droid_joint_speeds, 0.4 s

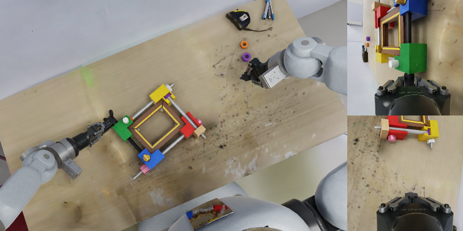R joints -7 10 -62 109 0 -9 -39, 392 -317 139, 28 27 -92, 92 19 34, 0. L joints 10 -37 85 -74 42 -21 -24, 452 134 44, 25 -79 -56, -18 53 -83, 24. Camera 145 41 1239, 20 -9 -98, -42 -91 0

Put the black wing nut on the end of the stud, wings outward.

[0.00, 0.00, 0.00, 0.00, 0.00, 0.00, 0.00, 1.00, 0.42, -0.31, -0.06, 0.80, 0.19, -0.10, -1.21, 0.87]
